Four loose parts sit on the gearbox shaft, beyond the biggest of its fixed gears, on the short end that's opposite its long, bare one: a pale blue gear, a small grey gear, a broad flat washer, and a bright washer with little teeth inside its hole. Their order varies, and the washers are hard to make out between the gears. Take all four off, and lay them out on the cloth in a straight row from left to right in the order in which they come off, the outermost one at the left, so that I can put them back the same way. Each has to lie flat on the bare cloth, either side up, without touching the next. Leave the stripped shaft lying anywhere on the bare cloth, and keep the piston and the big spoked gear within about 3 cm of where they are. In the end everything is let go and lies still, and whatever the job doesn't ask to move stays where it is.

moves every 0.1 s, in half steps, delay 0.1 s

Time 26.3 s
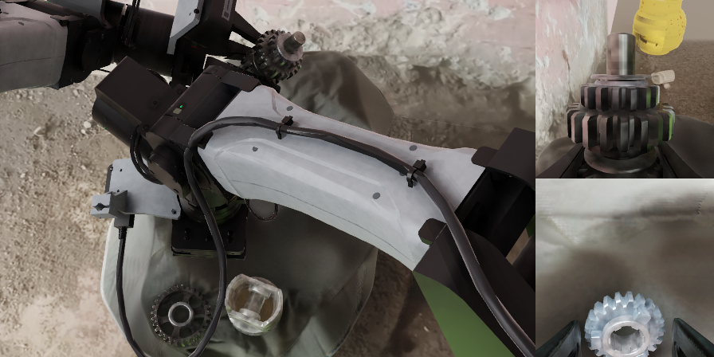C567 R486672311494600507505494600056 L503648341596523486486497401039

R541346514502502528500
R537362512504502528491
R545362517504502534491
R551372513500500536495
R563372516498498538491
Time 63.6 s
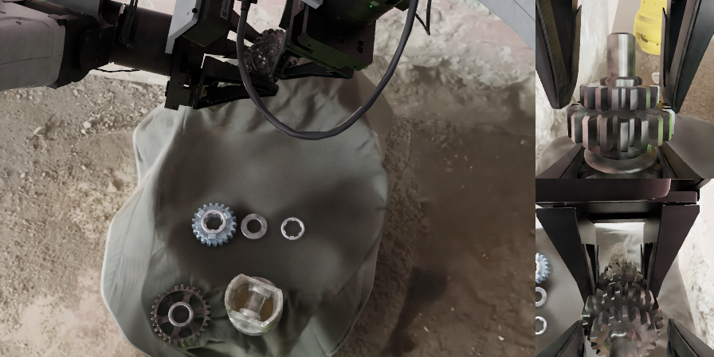C567 R504640342448585507515501599050 L503648341596524486486497401039

R502494498
R502494498
R502494498
R502494498
R502498498
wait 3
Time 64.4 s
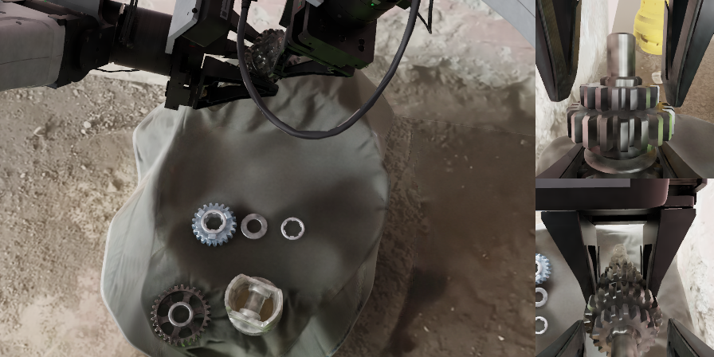C567 R504639342447585507515500599050 L503648341596524486486497401039

R502502500500500500476
R502502500500500500476
R502502500500500500487
R502502500500500500492
R502502500500500500492
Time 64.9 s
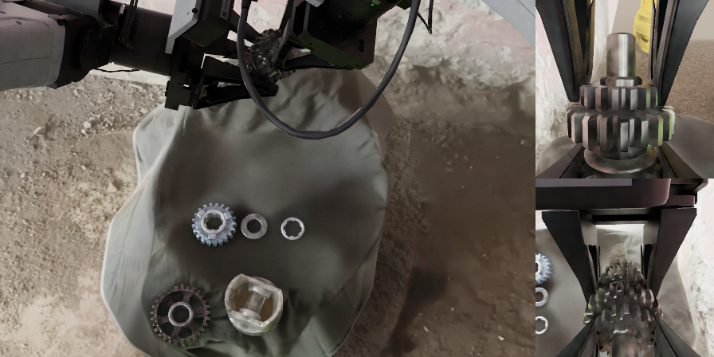C567 R504639342447585507515501599035 L503648341596524486486497401039

R500502500500500500492
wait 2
R506494500
R510486497
R518474497
R524462495
R530450494
R534442494
R526456494
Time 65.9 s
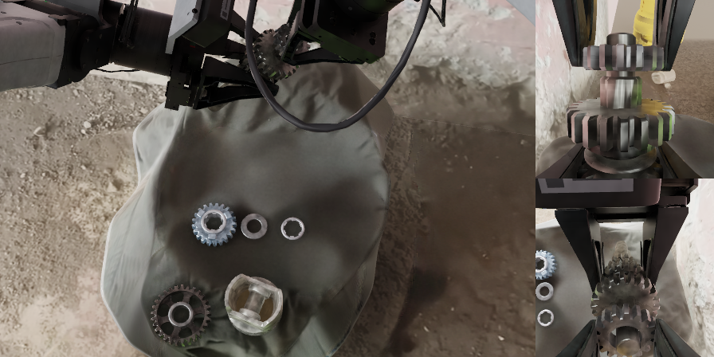C567 R507634341448585508516500599035 L503648341596524486486497401039

R516474495
R506490496
R502496498
R502494502
R500494504
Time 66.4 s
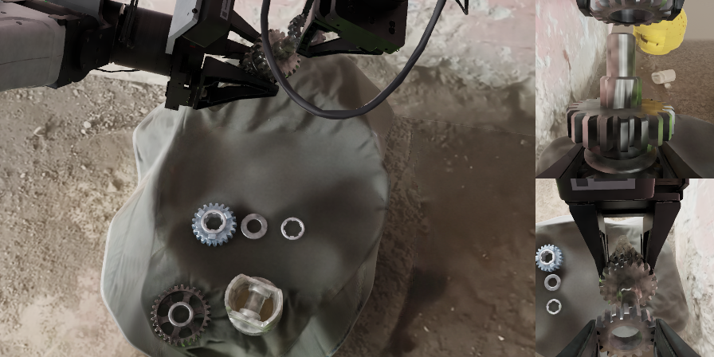C567 R509631340448585507515501599035 L503648341596524486486497401039

R500494504
R500498504
R502502504
R500504502
R500506502
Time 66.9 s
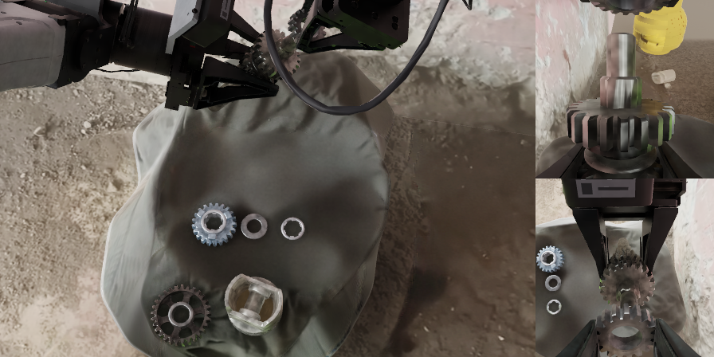C567 R509629340447585508514500599035 L503648341596524486486497401039

R500508502
R500508502
R515510483500498494490
R530514464497498490490
R541526441497498480490
R546524431502498474490
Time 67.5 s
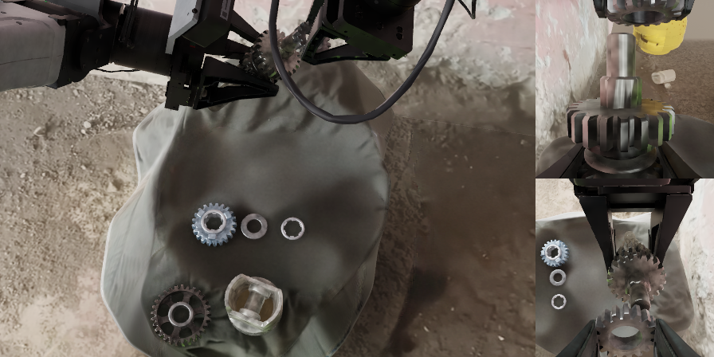C567 R512633336450587503513504599035 L503648341596524486486497401039

R542520435506496470490
R531534440508496467490
R519550443506494464490
R517566441504494462490
R513572449504496460490
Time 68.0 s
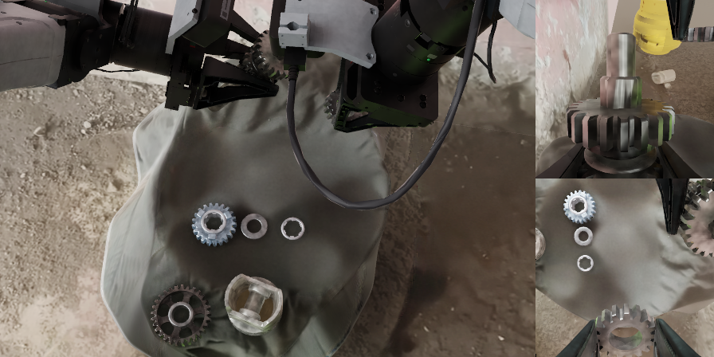C567 R517641322466594500509503600035 L503648341596524486486497401039

R513572455506498462490
R510572461508500461490
R508576469508500461490
R507578476510502463490
R507580484508502465490
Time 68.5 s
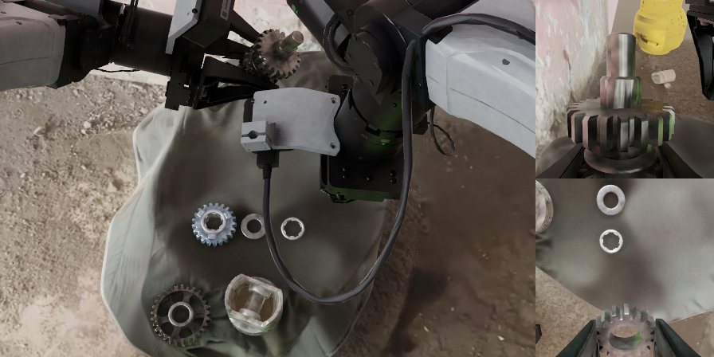C567 R516653313484599499504502600035 L503648341596524486486497401039

R511572489504504470490
R514570495503504478490
R514562497503506484490
R512558495503504488490
R510554493501504490490
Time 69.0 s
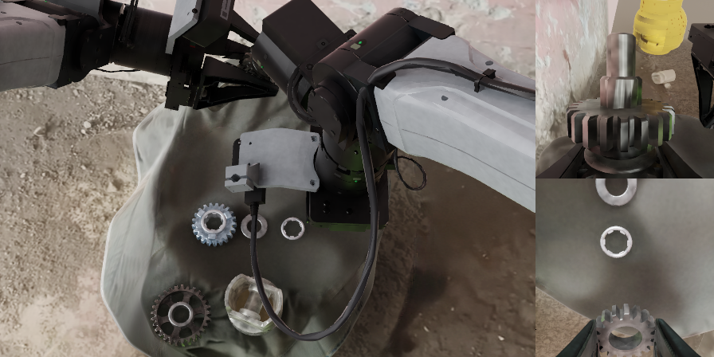C567 R516664311495600501504500600035 L503648341596524486486497401039

R508548494501502490490
R508544494501502490490
R508542494501502490490
R509540489501502490490
R509540489501502490490
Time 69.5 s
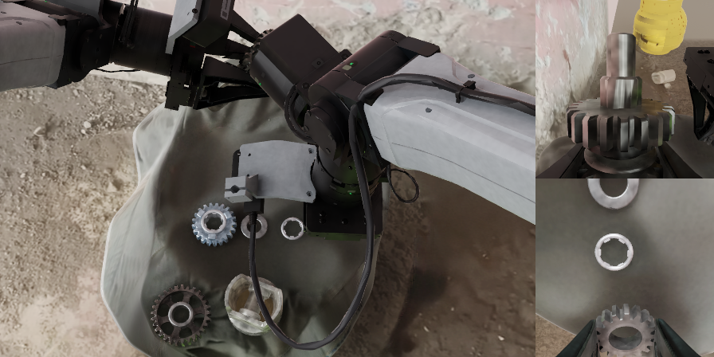C567 R516669311495600501505499600035 L503648341596524486486497401039

R511538489499502490490
R512534491499502490490
R512528491499502490490
R514524491499502490490
R513522489499502490490
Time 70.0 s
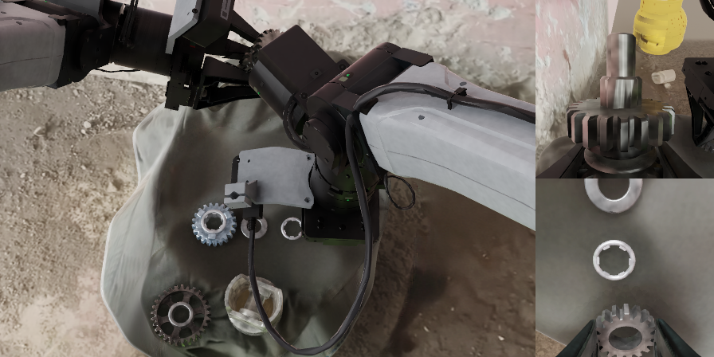C567 R515671311494600502505498600035 L503648341596524486486497401039

R515522489499502490490
R515522487497502490490
R511518489497502490490
R506512496500500494490
R504506498
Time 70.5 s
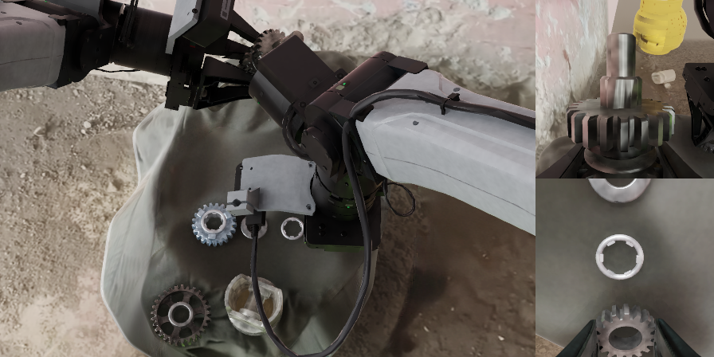C567 R517674310498600501505499600035 L503648341596524486486497401039

R504500498
hold
hold
R502500500500500500514
R502502500500500500511
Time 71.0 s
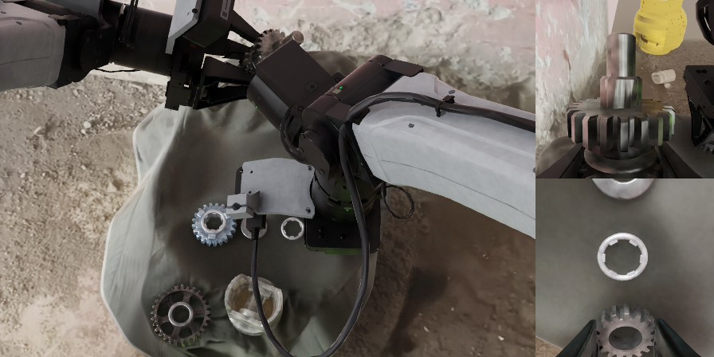C567 R517674310499600502505499600037 L503648341596524486486497401039

R500500500500500500508
R498496502
R500472502504500500500
R500450502508500500500
R510422497512500499500
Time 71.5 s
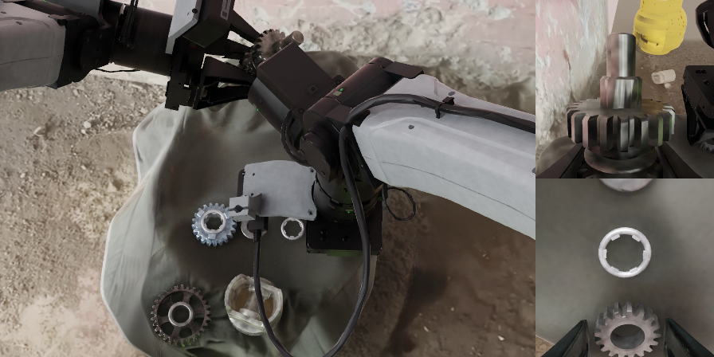C567 R518674309501600501505499600046 L503648341596524486486497401039

R516396497518500501500
R518394499518500503500
R532402494518500501500
R545416485516500497500
R555422483516500495500
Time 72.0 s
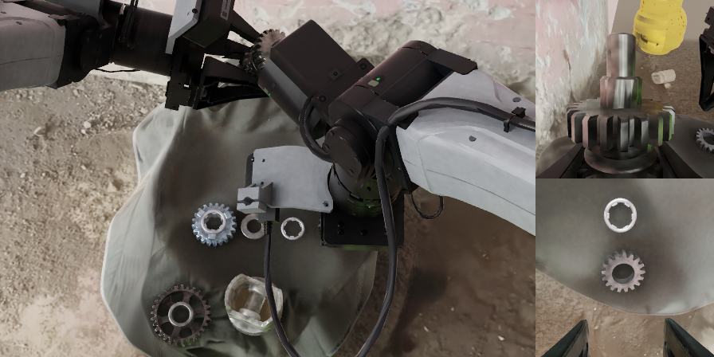C567 R521659308500599511505489599046 L503648341596524486486497401039

R569428476512500495500 L502504498500498506490
R577436475510500495500 L504510498501498514490
R581444475508500496500 L504512498501498518490
R585450473506498496500 L506516496504498528490
R584454471 L510514495508498534490
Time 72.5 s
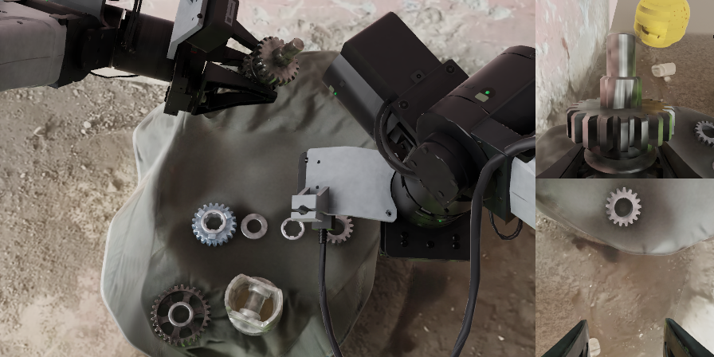C567 R534647303502598519507481598046 L503652340594531487488494401039

R575462474 L510510495510498531490
R569470474 L510516491508498540490
R565476474500494500500 L508520492509498546490
R545484479 L508520494511498549490
R525486488 L508524494511498551490
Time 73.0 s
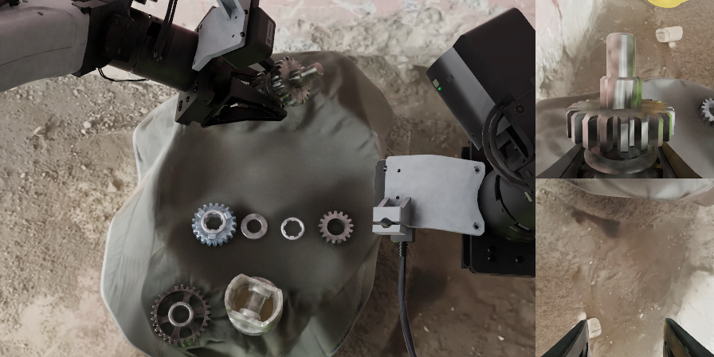C567 R548642299503598520508480598046 L505658338584553489491494401039

R506490494498494502500 L501532490509496556490
R500492496 L499538490507494558490
R498492496 L498544492507494558490
R498492496 L496548494505494558490
R498492498 L490544499503494546490
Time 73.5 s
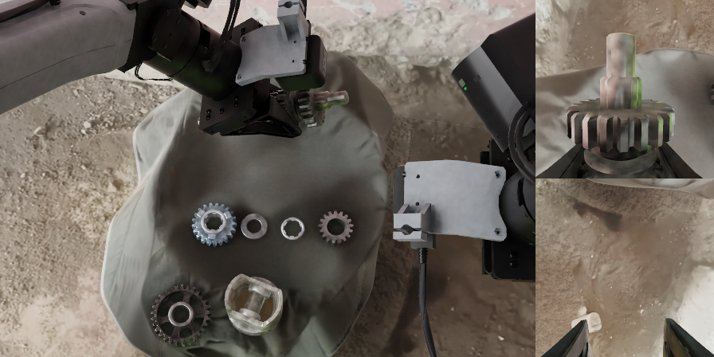C567 R549642298503598519505481598046 L508662336565576494492498400039

R498492502 L486548499501492544490
R498492504 L482548497499492544490
R498492504 L484542499500492542490
R498492504 L488532501500494534490
R500494502 L486528497499494524490
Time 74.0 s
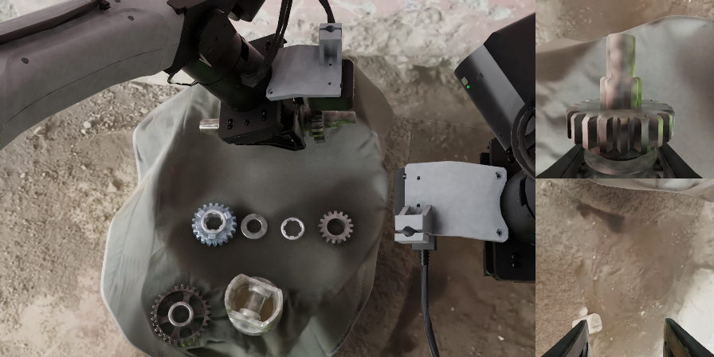C567 R549641298502598518505482598046 L509669335549587496494499400039

R500496502 L484528501499494518490
L484530503499496514490
L484534501499496514490
L486536501499498512490
L486532501499498512490
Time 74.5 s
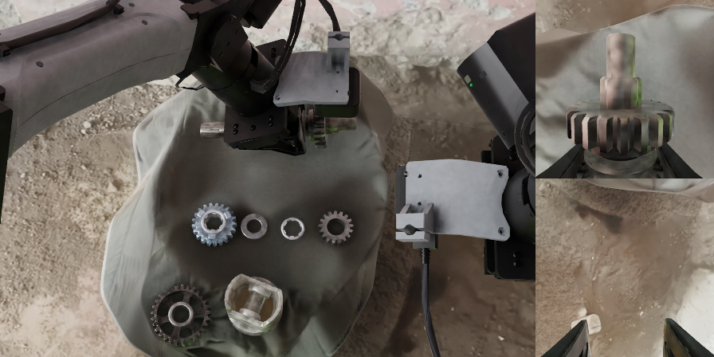C567 R549641298502598519505481598046 L509670335546589497495499400039

L486528499499498512490
L484526497499498512490
L484524497499498512490
L484524497499498512490
L484524495497498512490
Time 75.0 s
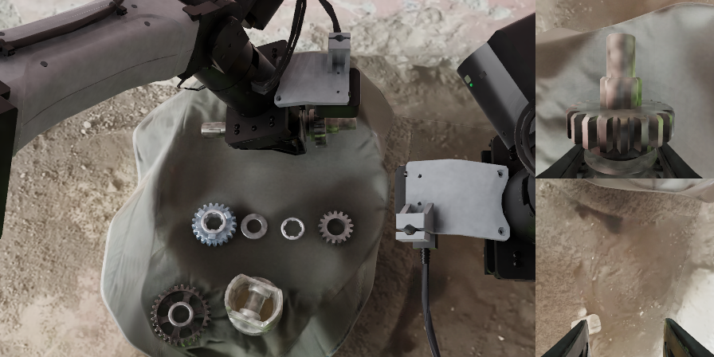C567 R549641298502598519505481598046 L509671335546589497496499400039

L486522495497498510490
L488518493496498508490
L492510492496500506490
L494504494
L494504494
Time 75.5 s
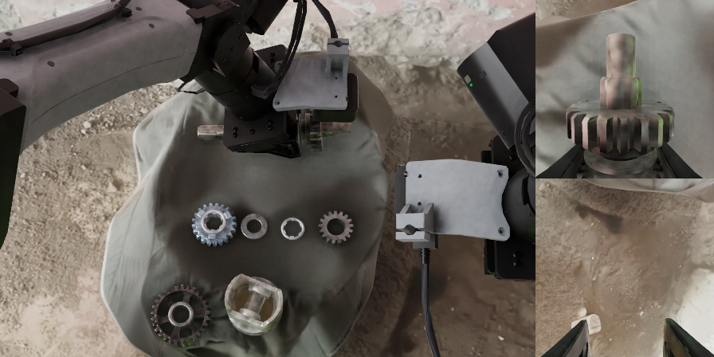C567 R549641298502598519505481598046 L508674335543590497496499400039

L494504494
L494504494
L496504494
L496504496
L496504496
L498502498
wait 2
L500504500500500500522
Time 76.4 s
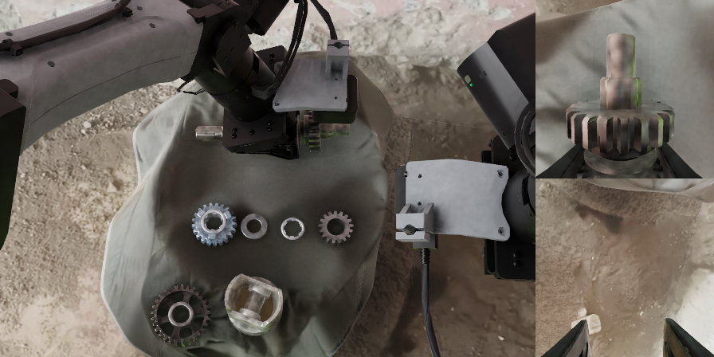C567 R549641298502598519505481598046 L507674335542591497496498400039

L500506500500500500522
L500506500500500500520
L500506502
L494494502
L488482503
L478462503
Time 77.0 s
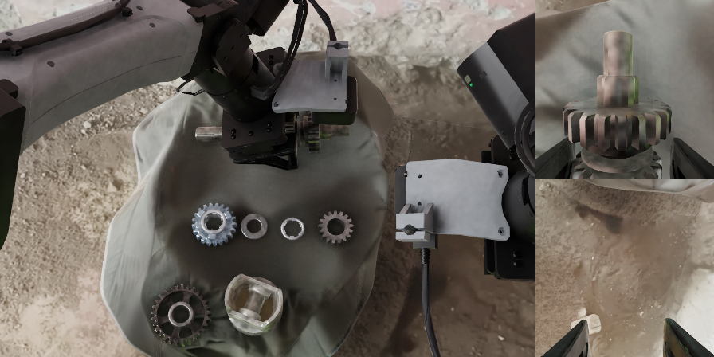C567 R549641298502598519505481598046 L507673334541591496496497400059

L472442504
L458414506
L447392511506500496500
L437382512508500494500
L430386506506502494500
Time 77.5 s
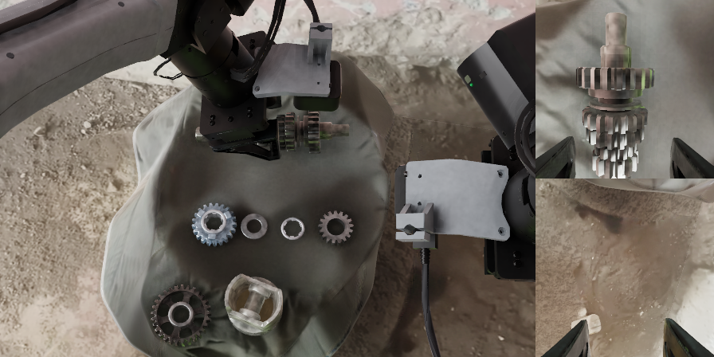C567 R549641298502598519505481598046 L501664335540592495497496400059

L450424499
L472456494
L489482489
L496488492
L500488496
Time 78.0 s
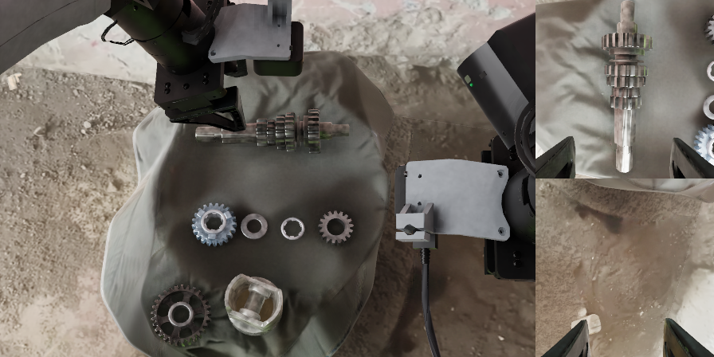C567 R549641298502598519505481598046 L493654336541591497497498400059

L500488498
L502488498
L500488498
L500490500
L498494500
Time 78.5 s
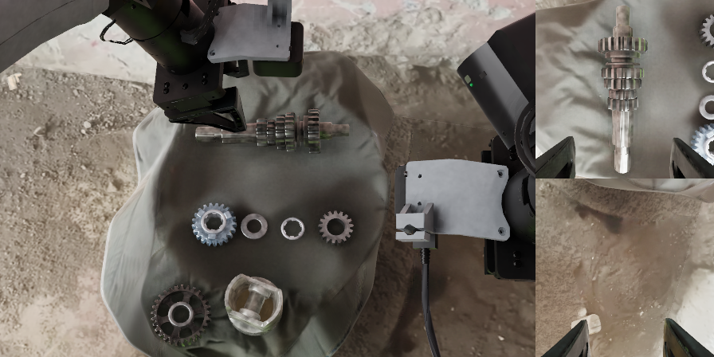C567 R549641298502598519505481598046 L494652336542591497496499400059

hold
L496506498
L496506498
L496506498
L498504500
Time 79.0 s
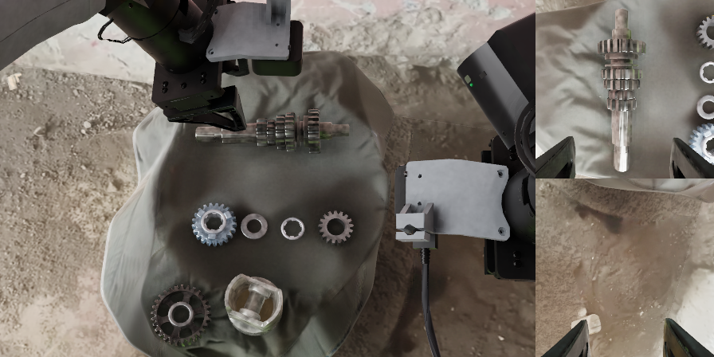C567 R549641298502598519505481598046 L494652335542590497495498400059

hold
hold
hold
hold
hold
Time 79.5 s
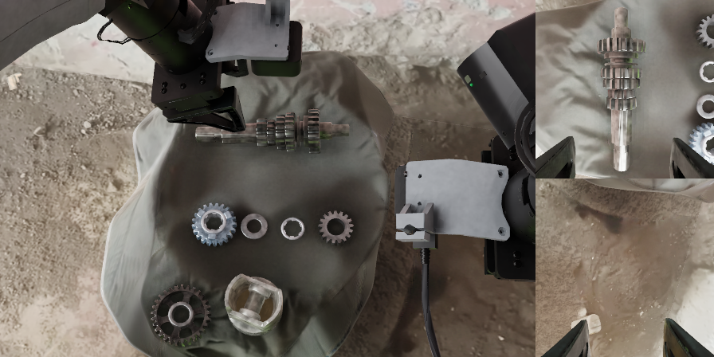C567 R549641298502598519505481598046 L494652335542591497495498400059

hold
hold
hold
hold
hold
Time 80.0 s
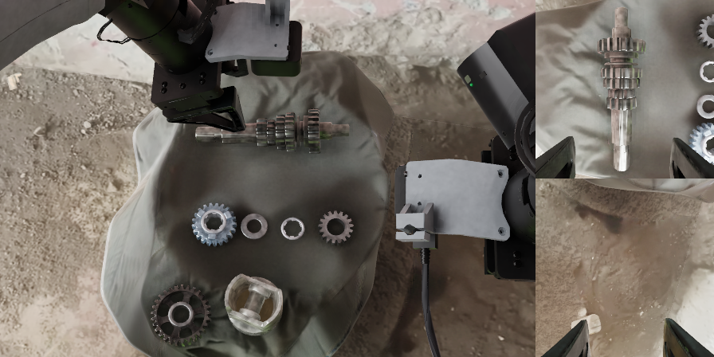C567 R549641298502598519505481598046 L494652335542591497496498400059

hold
hold
hold
hold
hold
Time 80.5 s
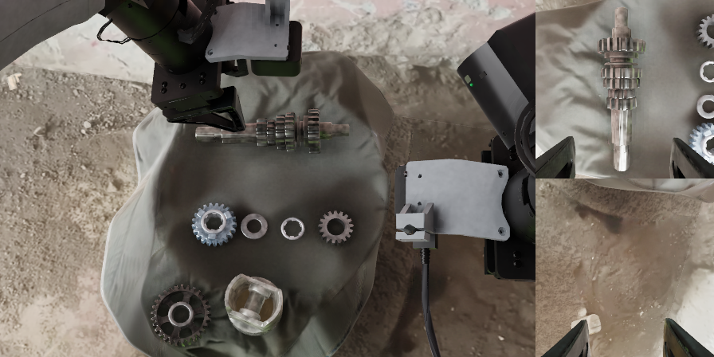C567 R549641298502598519505481598046 L494652335542591497496498400059

done
